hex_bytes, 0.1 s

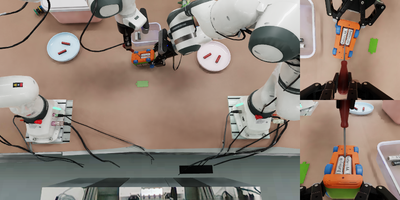R -9 973 525, -74 67 2, 3 0 100, 61. L -119 865 532, -5 99 -15, 16 -14 -98, 24. Camera 1030, -1 96 28, 100 1 0

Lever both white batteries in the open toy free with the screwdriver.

800800800800800800C30800800800800800800FF1
